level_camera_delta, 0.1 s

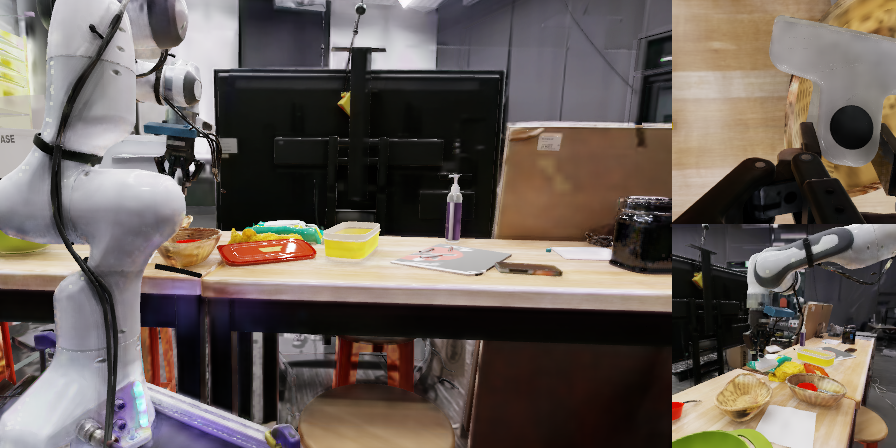R -443 78 1186, -9 100 -3, -100 -8 4, 33. Camera 229, 0 14 99, 100 -2 0

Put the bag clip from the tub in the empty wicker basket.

R462509520503514498467
